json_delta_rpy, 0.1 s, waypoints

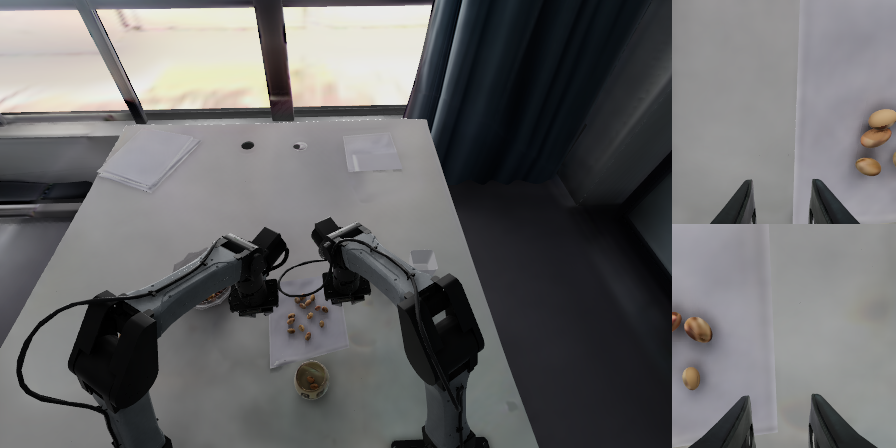R 321 -102 76, 1 -2 -100, 10 -100 2, 28. L 301 102 74, 1 1 -100, 11 -99 -1, 27. Camera -71 -62 857, 63 -2 -78, -4 -100 0

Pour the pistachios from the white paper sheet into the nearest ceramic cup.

{"right": {"position": {"x": -4.6, "y": 4.1, "z": -12.9}, "rotation": {"roll": 0.1, "pitch": 0.8, "yaw": -0.2}}, "left": {"position": {"x": -2.2, "y": -4.9, "z": -9.4}, "rotation": {"roll": -0.5, "pitch": 0.6, "yaw": -0.2}}}
